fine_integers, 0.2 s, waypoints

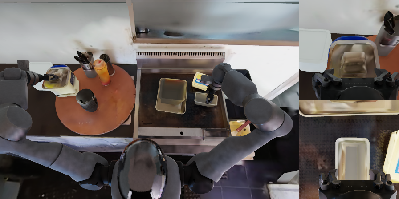R 468 -368 157, 1 0 -100, 99 -17 1, 70. L 542 612 282, 55 4 -83, 8 -100 0, 94. Camera -24 -28 1182, 43 3 -90, 2 -100 -2
46795,-36795,15749,23984,20173,64,6988,54185,61220,28237,-29827,-1132,-9061,9354

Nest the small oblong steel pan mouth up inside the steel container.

46791,-36803,18083,23994,20183,48,5634,54182,61220,28216,-29819,-1125,-9061,9401
